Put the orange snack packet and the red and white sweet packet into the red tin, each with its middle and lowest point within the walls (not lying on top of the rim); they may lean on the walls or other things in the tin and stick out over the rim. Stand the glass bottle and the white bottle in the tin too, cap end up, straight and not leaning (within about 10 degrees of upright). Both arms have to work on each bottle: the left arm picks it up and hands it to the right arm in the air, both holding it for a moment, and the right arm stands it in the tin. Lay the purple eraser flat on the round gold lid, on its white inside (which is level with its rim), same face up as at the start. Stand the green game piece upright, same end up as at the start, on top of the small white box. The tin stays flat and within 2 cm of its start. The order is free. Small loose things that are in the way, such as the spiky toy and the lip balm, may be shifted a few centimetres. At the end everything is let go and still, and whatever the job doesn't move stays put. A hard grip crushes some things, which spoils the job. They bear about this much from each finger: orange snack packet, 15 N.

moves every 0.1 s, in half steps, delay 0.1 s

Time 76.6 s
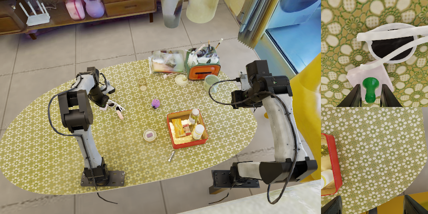C561 R580679350502595533600496506059 L414742385502600501581500441027

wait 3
L500476500
L500452500
L500416500
L500388500
L501370494
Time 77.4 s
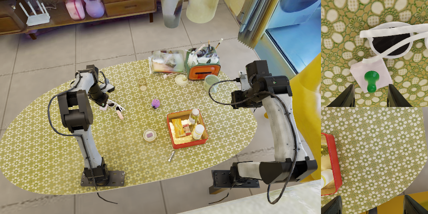C561 R580679350502595532600496506059 L414738386502600501581499441033

L502364486
L503370479
L503382477
L504406471
L503422473
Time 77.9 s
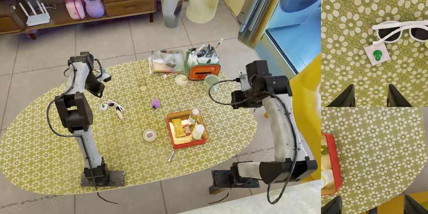C561 R580679350502595532600496506059 L413718388501600503581501441033

L505448474
L503462479
L503474484
L503476488
L501476494
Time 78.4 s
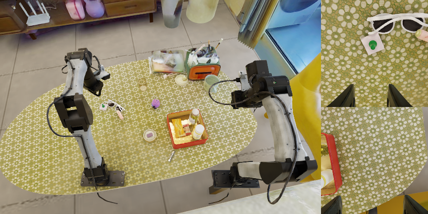C561 R580679350502595532600496506059 L414713386502600500581499441033

L501476494
L502476496
L501478498
L501482498
L501488498
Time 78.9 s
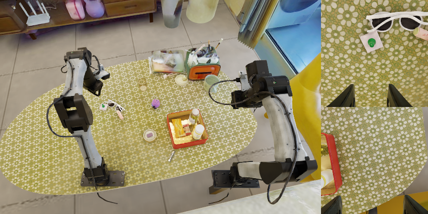C561 R580679350502595532600496506059 L414711385502600500581499441033

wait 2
L500506500
L500506500
L500506500
L500506500
L500506500
L500506500
L500506500
L500506500
L499504502
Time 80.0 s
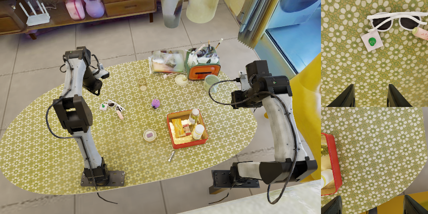C561 R580679350502595532600496506059 L414709385501600502581500441033

L499504502
hold
hold
hold
hold
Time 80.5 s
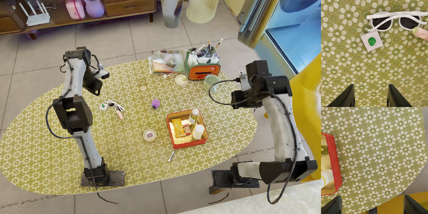C561 R580679350502595532600496506059 L414710385501600501581500441033

hold
hold
hold
hold
hold
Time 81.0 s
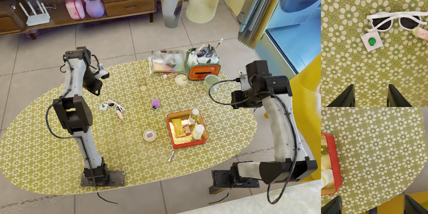C561 R580679350502595532600496506059 L414710385501600501581500441033

hold
hold
hold
hold
hold
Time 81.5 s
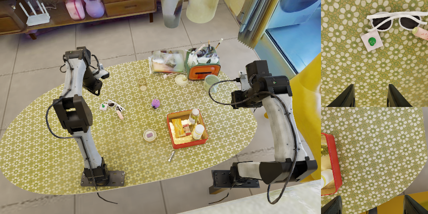C561 R580679350502595532600496506059 L414710385501600501581500441033

done
